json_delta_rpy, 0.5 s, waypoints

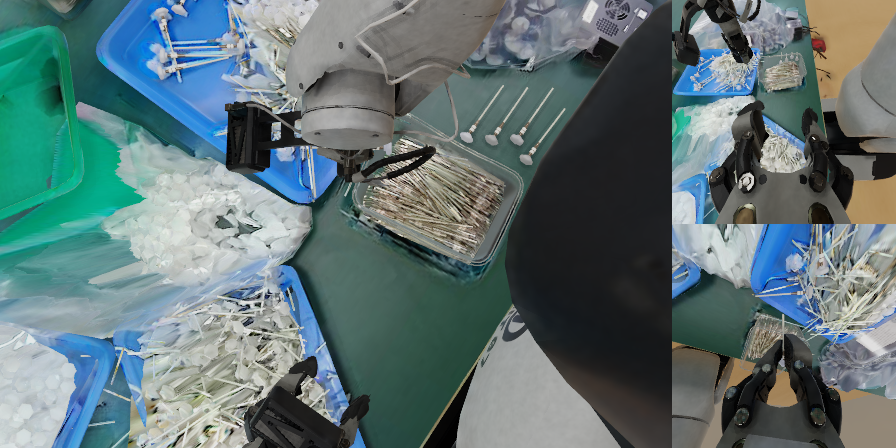R 344 -123 120, 4 -5 -100, 55 -83 6, 2. L 211 103 207, 5 -92 -39, -100 -3 -7, 49. Camera 200 111 1078, 11 -16 -98, -82 -57 0

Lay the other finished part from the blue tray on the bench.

{"right": {"position": {"x": -57.4, "y": -111.4, "z": -12.7}, "rotation": {"roll": 1.8, "pitch": 1.8, "yaw": 42.3}, "grip": 0.00}, "left": {"position": {"x": -0.1, "y": -0.1, "z": 0.0}, "rotation": {"roll": 0.0, "pitch": 0.1, "yaw": 0.0}}}
